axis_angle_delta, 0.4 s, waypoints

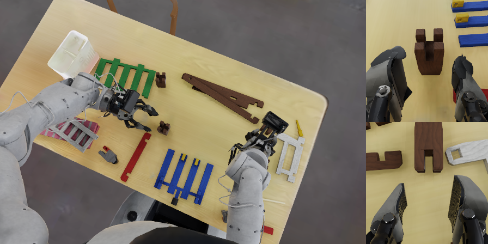R 462 -149 53, 69 -18 -71, -25 -97 0, 47. L 353 219 73, 1 -97 -25, -100 0 -3, 46. Camera 204 42 920, 22 9 -97, 39 -92 0

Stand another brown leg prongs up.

right position: 2.8 -0.6 -3.0; rotation: 0.76 -0.46 -0.45 0.2; gripper: 4.6
left position: 0.0 0.0 0.0; rotation: 0.90 0.29 0.31 0.1; gripper: 4.7
